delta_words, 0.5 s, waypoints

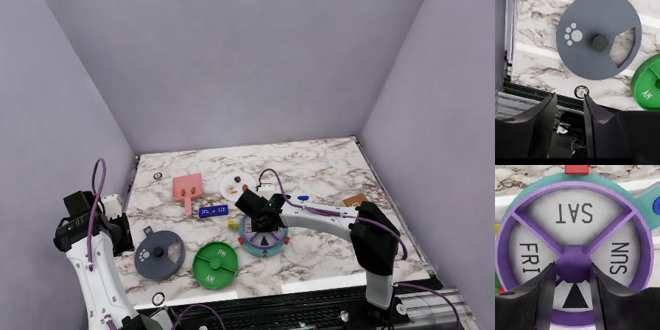R 41 802 401, -2 85 52, 100 0 3, 36. L -369 678 272, -16 91 39, 93 0 37, 29. Camera 882, -2 76 65, 100 2 0

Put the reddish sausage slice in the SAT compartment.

R away 1 tipaway 0 open 13 L right 0 tipaway 0 open 14
